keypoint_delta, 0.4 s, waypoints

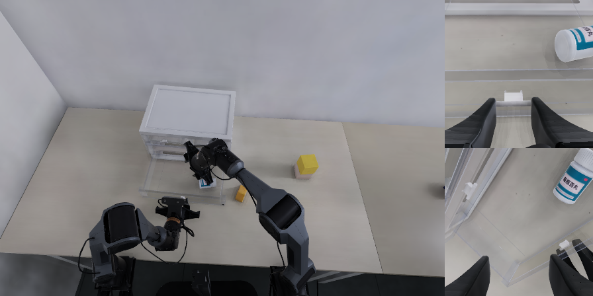R -88 833 442, -37 90 23, 51 40 -76, 50. L -135 977 366, 8 56 82, 99 1 -10, 29. Camera 1016, 2 84 53, 100 -3 0

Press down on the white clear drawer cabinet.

R494438496462465504502493559 L500500500490500501510500499
